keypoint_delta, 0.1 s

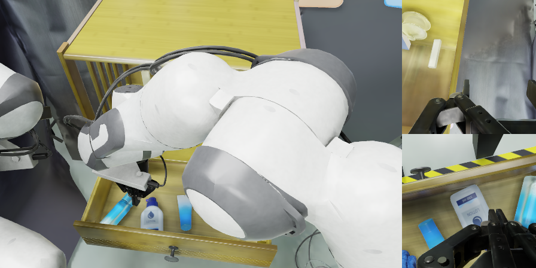R -183 775 431, -7 96 -28, -94 2 33, 5. L -400 520 519, 3 66 75, -99 9 -4, 70. Camera 960, 0 75 66, 100 0 0

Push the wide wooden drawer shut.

R520470441510508541518508535 L500500500504500500495500500
